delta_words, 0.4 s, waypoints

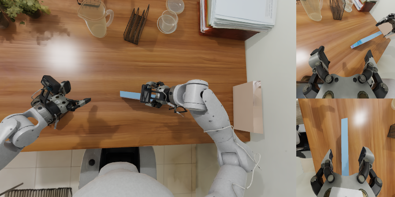R 118 731 83, -58 81 9, 12 -3 99, 86. L -173 722 91, 67 42 61, 75 -38 -55, 111. Camera 921, 16 98 9, 99 -16 0

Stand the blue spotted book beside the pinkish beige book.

R left 6 down 50 near 1 ccw 1 tipright 1 close 1 L right 0 close 1
